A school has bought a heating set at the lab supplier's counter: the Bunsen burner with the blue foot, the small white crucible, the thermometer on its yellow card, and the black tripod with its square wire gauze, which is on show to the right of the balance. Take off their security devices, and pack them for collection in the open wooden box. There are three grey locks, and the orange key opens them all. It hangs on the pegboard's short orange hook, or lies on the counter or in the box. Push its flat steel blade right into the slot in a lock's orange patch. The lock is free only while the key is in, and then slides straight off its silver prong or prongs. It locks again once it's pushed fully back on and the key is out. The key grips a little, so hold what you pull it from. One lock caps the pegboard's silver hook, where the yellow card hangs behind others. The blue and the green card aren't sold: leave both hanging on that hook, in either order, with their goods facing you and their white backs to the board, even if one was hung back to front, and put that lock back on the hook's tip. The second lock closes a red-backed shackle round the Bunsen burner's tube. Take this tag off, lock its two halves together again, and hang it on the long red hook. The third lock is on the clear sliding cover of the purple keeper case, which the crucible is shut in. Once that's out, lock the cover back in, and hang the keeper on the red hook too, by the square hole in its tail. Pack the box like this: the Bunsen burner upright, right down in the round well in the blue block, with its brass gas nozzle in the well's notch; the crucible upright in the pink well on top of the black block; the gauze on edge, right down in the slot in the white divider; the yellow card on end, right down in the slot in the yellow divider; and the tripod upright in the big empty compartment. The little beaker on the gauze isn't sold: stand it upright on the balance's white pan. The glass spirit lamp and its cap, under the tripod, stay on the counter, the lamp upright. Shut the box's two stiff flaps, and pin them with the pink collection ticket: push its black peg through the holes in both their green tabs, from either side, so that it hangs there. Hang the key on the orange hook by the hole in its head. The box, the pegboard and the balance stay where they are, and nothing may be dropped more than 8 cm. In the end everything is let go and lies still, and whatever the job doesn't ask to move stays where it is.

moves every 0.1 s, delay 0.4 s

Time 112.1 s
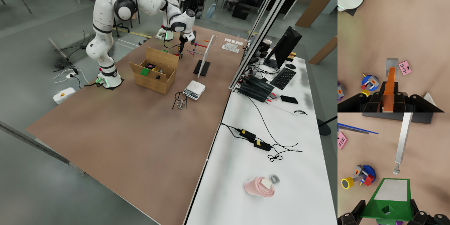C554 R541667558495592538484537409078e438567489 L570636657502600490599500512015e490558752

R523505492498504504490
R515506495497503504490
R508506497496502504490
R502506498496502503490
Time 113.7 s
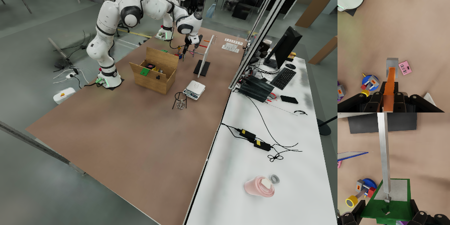C554 R551668554492592539465534413078e446574489 L570636657502600490599500512015e490558752

R502502499
R504502498
R505503498
R506503498
R506502498
R507501499
R507501499
R507501499
R507501499
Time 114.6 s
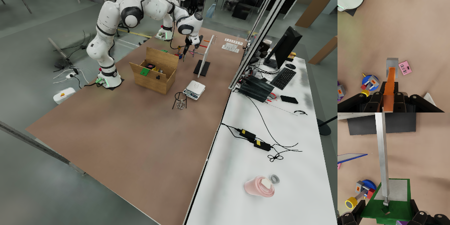C554 R552668553493592539465534413078e447575489 L570636657502600490599500512015e490558752

R507501499
R507500499
R505500499
R503500500
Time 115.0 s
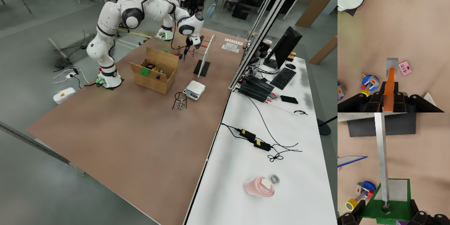C554 R554669552493592539465534413078e448576489 L570636657502600490599500512015e490558752

R502500501
hold
hold
hold
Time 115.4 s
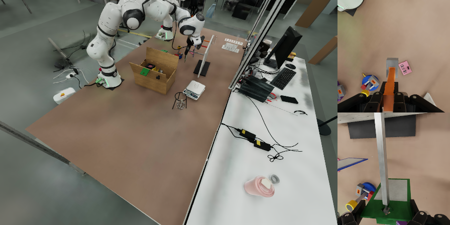C554 R555669552493592539465534413078e449577489 L570636657502600490599500512015e490558752

hold
hold
hold
R504500498
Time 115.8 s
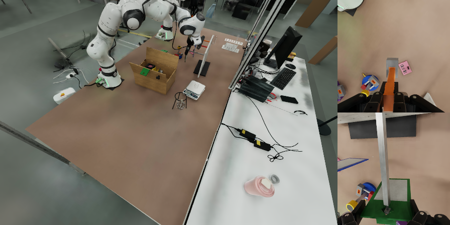C554 R555669552492592539465534413078e449577489 L570636657502600490599500512015e490558752

R509500496
R513500495
R516501494
R517501494
R518501494
R518500495
R519499495
